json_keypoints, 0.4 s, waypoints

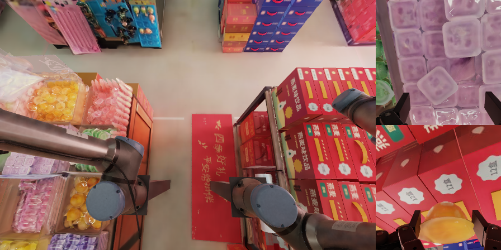R 392 -719 391, 46 -21 -86, 42 91 0, 62. L 252 821 205, 3 -3 -100, 11 99 -2, 88. Camera 74 -6 1017, 32 2 -95, 2 -100 -2
{"right": {"points": [336.5, -694.3, 494.6, 374.5, -756.7, 390.8, 408.8, -681.8, 391.1]}, "left": {"points": [249.2, 824.5, 325.3, 258.1, 874.7, 204.1, 246.6, 767.7, 206.7]}}

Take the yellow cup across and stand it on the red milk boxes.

{"right": {"points": [336.6, -694.3, 494.6, 377.7, -749.8, 390.9, 405.7, -688.7, 391.1]}, "left": {"points": [236.4, 826.9, 324.0, 275.8, 865.4, 204.5, 211.9, 778.9, 204.0]}}
